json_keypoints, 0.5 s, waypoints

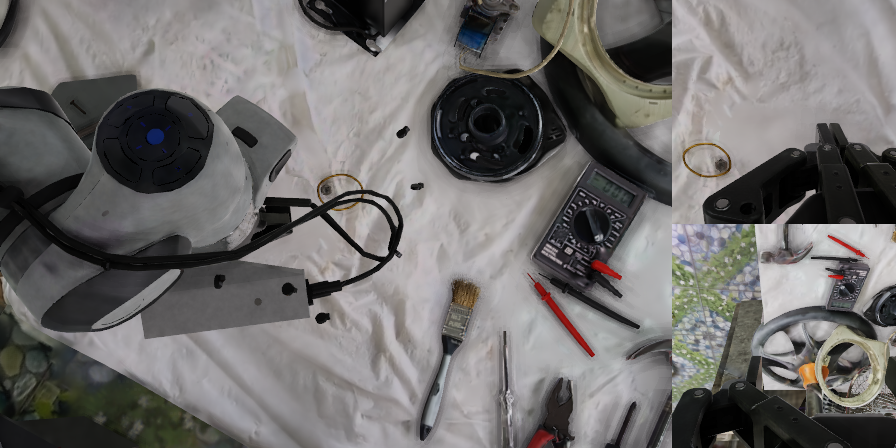R 345 -333 386, 44 0 -90, -1 100 0, 88. L 337 113 61, 1 -3 -100, -56 83 -3, 4. Camera 250 -46 886, 18 9 -98, 46 -89 0
{"right": {"points": [291.7, -333.2, 493.2, 345.3, -387.3, 385.8, 344.7, -278.9, 385.6]}, "left": {"points": [336.1, 116.3, 181.4, 330.8, 122.4, 61.1, 344.2, 102.7, 61.9]}}

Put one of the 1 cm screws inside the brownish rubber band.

{"left": {"points": [398.8, 69.7, 177.1, 391.5, 76.4, 57.1, 405.5, 62.1, 57.1]}}
